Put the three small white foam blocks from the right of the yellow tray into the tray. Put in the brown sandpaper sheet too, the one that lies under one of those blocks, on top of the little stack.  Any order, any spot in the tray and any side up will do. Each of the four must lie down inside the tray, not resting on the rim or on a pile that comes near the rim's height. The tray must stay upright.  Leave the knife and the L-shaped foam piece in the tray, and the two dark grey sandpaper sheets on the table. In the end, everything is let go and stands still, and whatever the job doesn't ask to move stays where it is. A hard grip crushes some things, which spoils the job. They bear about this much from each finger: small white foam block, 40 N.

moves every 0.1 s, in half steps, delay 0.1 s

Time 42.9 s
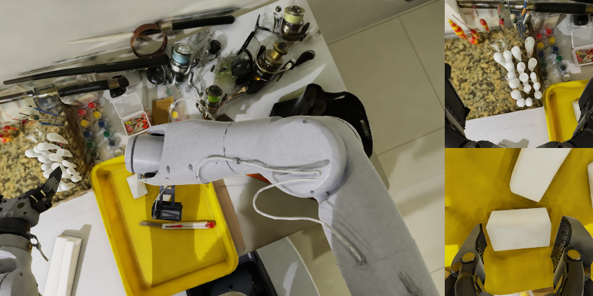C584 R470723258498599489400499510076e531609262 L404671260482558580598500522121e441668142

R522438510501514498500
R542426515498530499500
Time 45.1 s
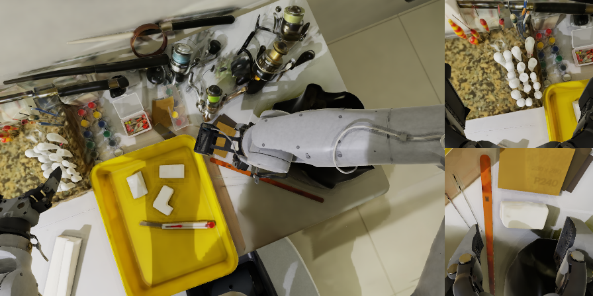C584 R513714275481598505526500597082e586603264 L404671260482558580598500522121e441668142

R500516500
R500534500
R500548500
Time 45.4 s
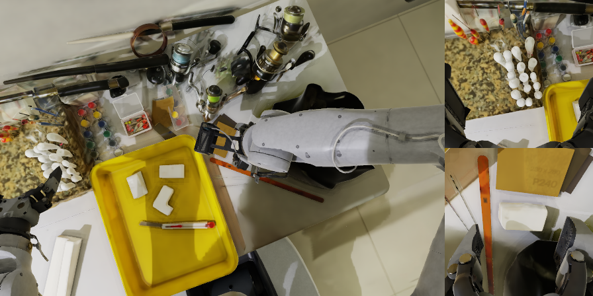C584 R513717276480598506527500596082e586604264 L404671260482558580598500522121e441668142

R502554496500500500500
R502542496
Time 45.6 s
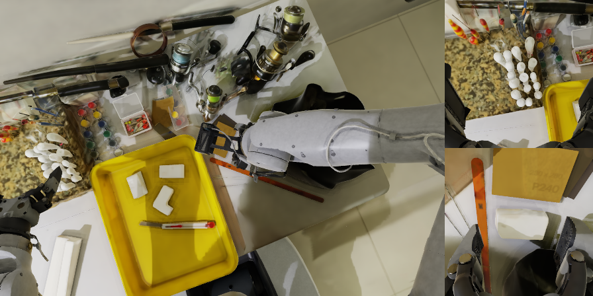C584 R513722276480598506527499596082e584607265 L404671260482558580598500522121e441668142

R503528495
R499512497498500499469
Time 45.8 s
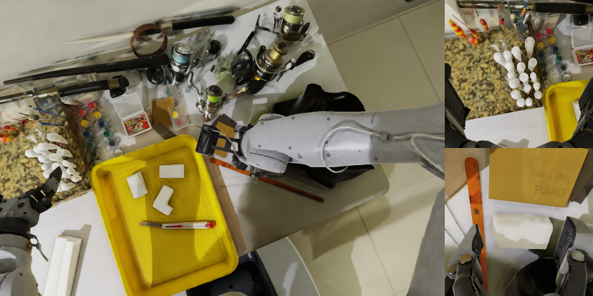C584 R513725275480598506527500596082e583608265 L404671260482558580598500522121e441668142

R499504497498500499469
R499500497500500500480
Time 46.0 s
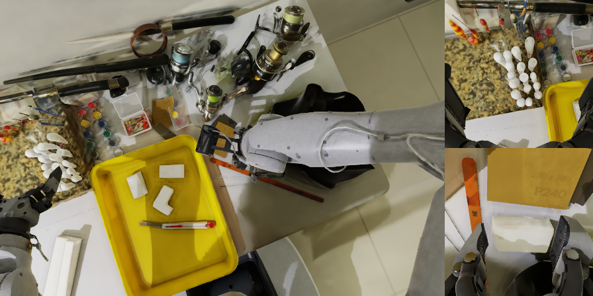C584 R513725275480598506527500596060e583609265 L404671260482558580598500522121e441668142

R499500497500500500492
R499500497500500500492
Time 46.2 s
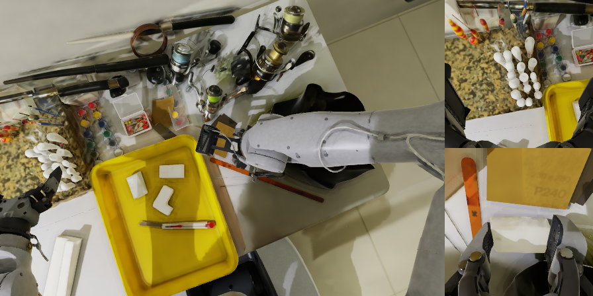C584 R513725276480598506527500596059e583609265 L404671260482558580598500522121e441668142

R499500497500500500492
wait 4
R495478496500500500504
R491456491
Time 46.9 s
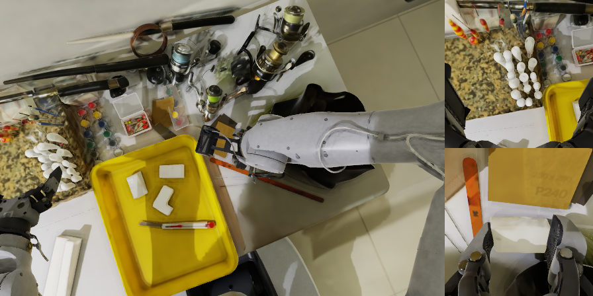C584 R513725274481598506527500596059e583608265 L404671260482558580598500522121e441668142

R471414477499494502500
R454386461501490503500
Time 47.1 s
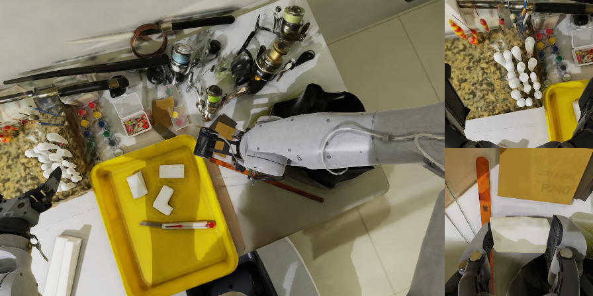C584 R512718272482598504526501597059e584605265 L404671260482558580598500522121e441668142

R422410435503476504500
R404446413501464503500e441504517
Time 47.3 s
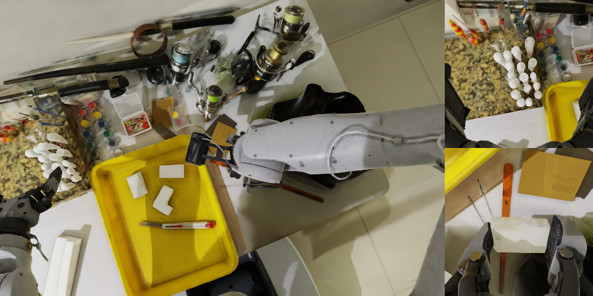C584 R505707266480598504519500598059e582602266 L404671260482558580598500522121e441668142

R393480393500454500500e413526521
R391498389499454502500
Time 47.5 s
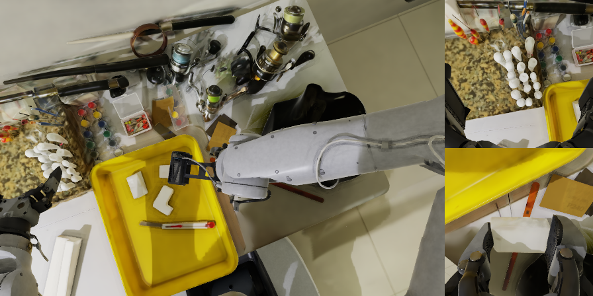C584 R495705256480598501504499600059e574603267 L404671260482558580598500522121e441668142

R410538405499462502500
R429570429500470500500
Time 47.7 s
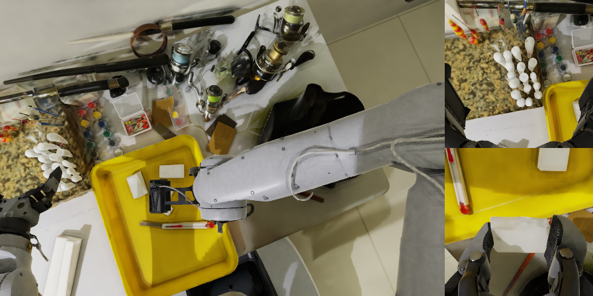C584 R485707246479598499490499599059e563606268 L404671260482558580598500522121e441668142

R464586459499484497500
R487584481498492499500e470564488
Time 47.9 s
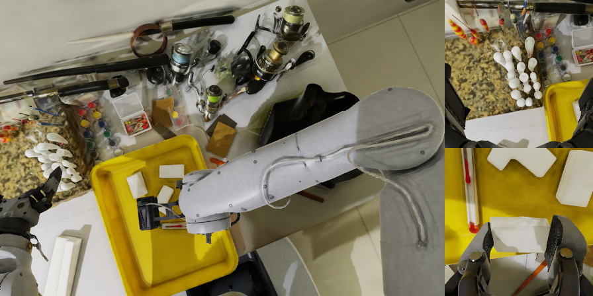C584 R480715241479598497483500599059e557612268 L404671260482558580598500522121e441668142

R502562496e495550491
R504540497
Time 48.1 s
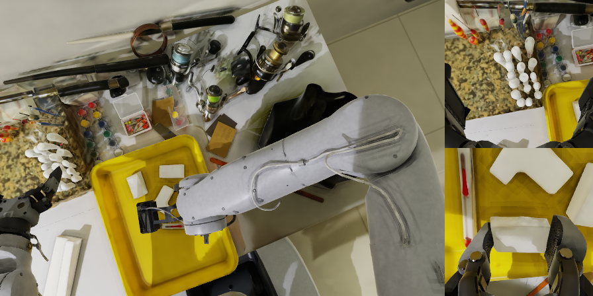C584 R480722241480598496482500598059e555616267 L404671260482558580598500522121e441668142

R497516501
R499506502
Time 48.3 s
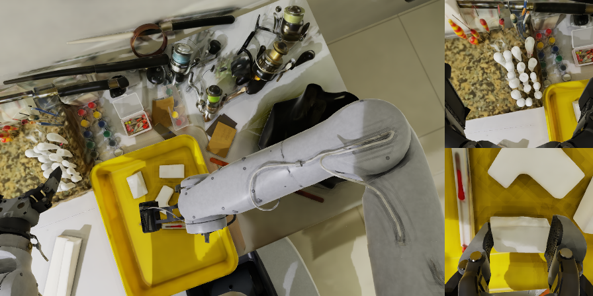C584 R480724241479598496482500598059e554618267 L404671260482558580598500522121e441668142

hold
hold
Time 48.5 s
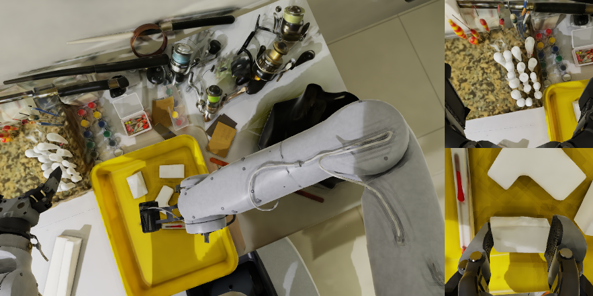C584 R480724241480598496482500598059e554618266 L404671260482558580598500522121e441668142

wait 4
R500498500500500500514
R500498500500500500513
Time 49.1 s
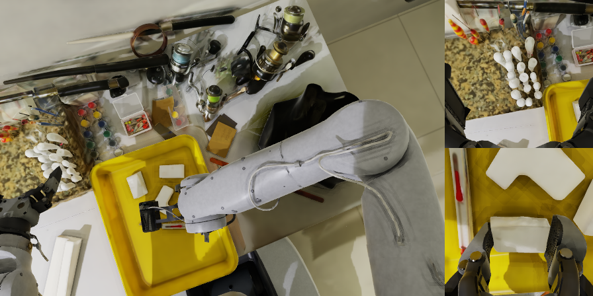C584 R480724241480598496482500598062e554618266 L404671260482558580598500522121e441668142

R500478500500500500509
R500460500
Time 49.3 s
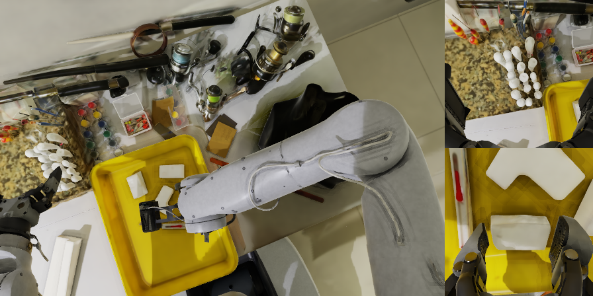C584 R480723241480598496482500598071e555617267 L404671260482558580598500522121e441668142

R506422516500506500500
R513396528503510499500
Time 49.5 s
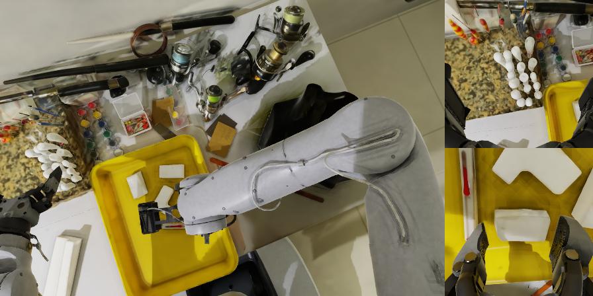C584 R481717241481598495483501598071e557614268 L404671260482558580598500522121e441668142

R532414568504528495510
R554446598503542493510e578482499
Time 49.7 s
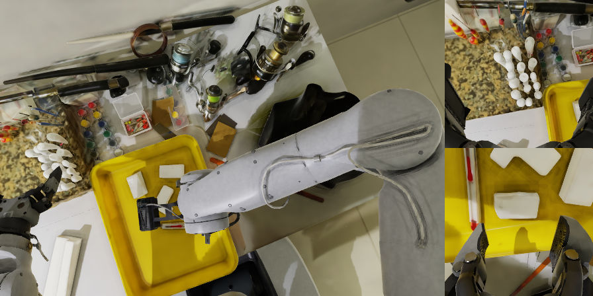C584 R484708246482598498490500600075e562609268 L404671260482558580598500522121e441668142

R570478619503554488515e580502493
R574496621501562487510
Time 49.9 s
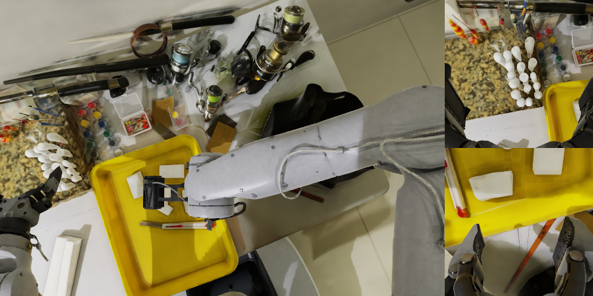C584 R491705258486599502508499600084e569608268 L404671260482558580598500522121e441668142

R565534612499558488506
R552564606500550491500
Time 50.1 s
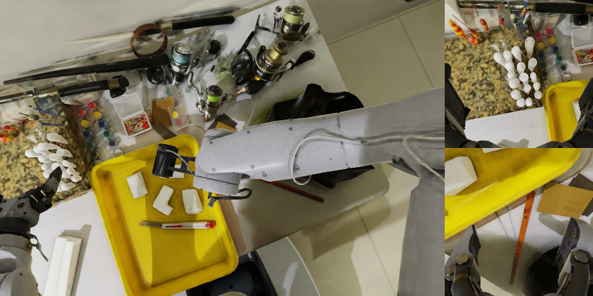C584 R497707269491600504529498596089e573610267 L404671260482558580598500522121e441668142

R532580573498530495500
R516582545499514497500
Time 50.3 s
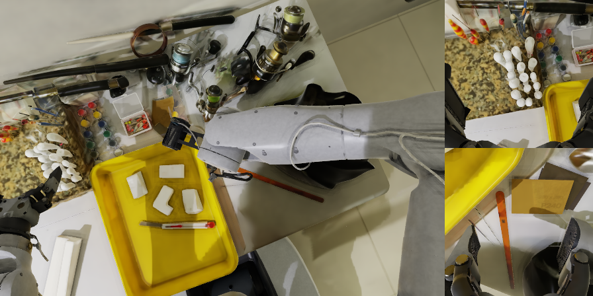C584 R501715279494600505541498591089e573613267 L404671260482558580598500522121e441668142

R506562520e486544493
R506540511e492534494
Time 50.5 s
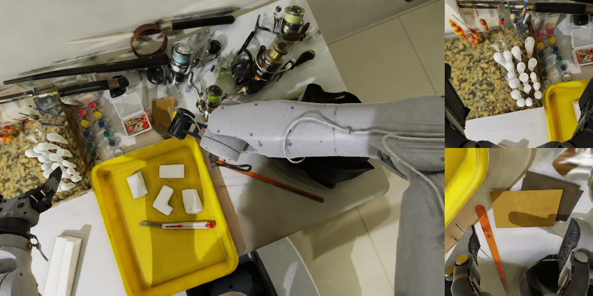C584 R502722281495600505542497591089e572617266 L404671260482558580598500522121e441668142

R498516504
R497504501
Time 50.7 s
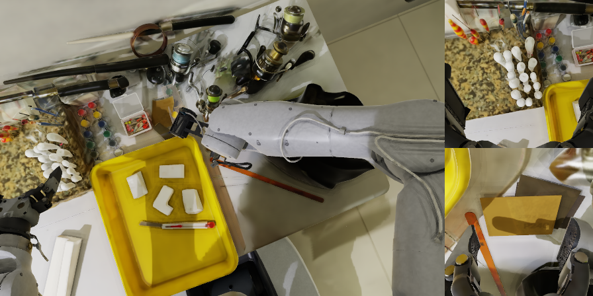C584 R503725282495600505542498591089e571619266 L404671260482558580598500522121e441668142

R496498500
hold
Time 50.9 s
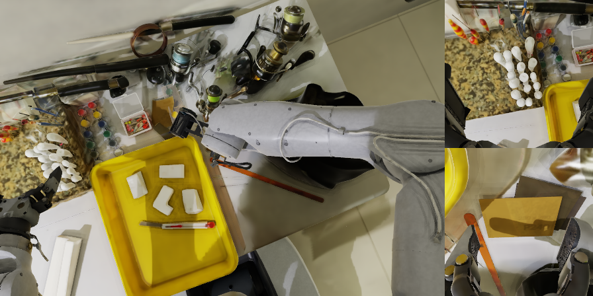C584 R502724282495600505542498591089e571619266 L404671260482558580598500522121e441668142

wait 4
R498504499
R498508499
R497512501
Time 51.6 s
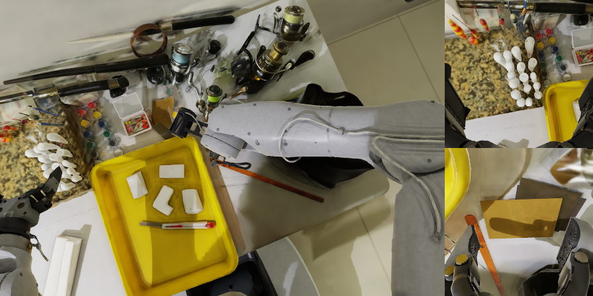C584 R502725282494600505542498591089e571620266 L404671260482558580598500522121e441668142

R497512501500498500500
R498512499
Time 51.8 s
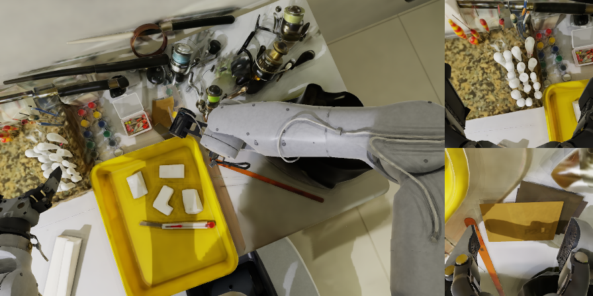C584 R501726282494600505542498591089e570620265 L404671260482558580598500522121e441668142

R501512498
R503510499
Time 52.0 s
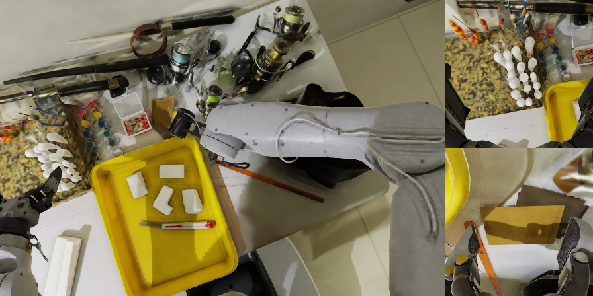C584 R501727282494600505542498591089e570621265 L404671260482558580598500522121e441668142

R503508499
R503508499
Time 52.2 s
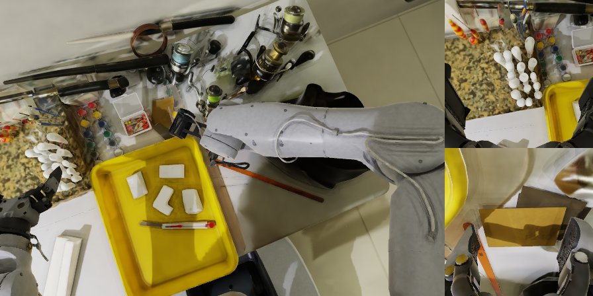C584 R501728282494600505542498591089e570621265 L404671260482558580598500522121e441668142

R503508499
R503506499
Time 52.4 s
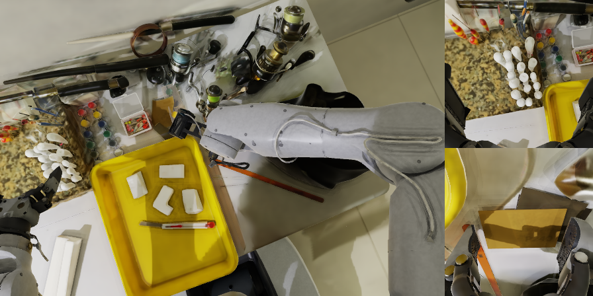C584 R501728282494600505542498591089e569622265 L404671260482558580598500522121e441668142

R503506499
R500500500
